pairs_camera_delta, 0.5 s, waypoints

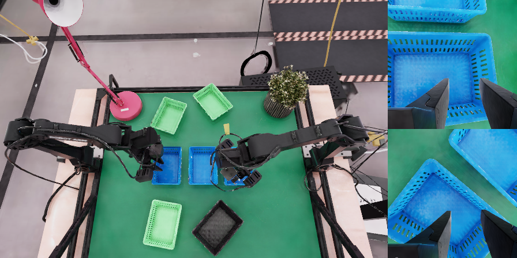R 140 138 906, -18 33 93, -65 -75 14, 26. L -127 139 925, 53 53 66, -8 81 -58, 26. Camera 1005, -3 -40 -92

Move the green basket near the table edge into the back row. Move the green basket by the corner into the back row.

R: position x=-1 y=-179 z=+86 rotation rx=-0.6 ry=+1.5 rz=+4.3 grip=+1 | L: position x=+4 y=+84 z=-41 rotation rx=+0.3 ry=+1.3 rz=+3.8 grip=+1
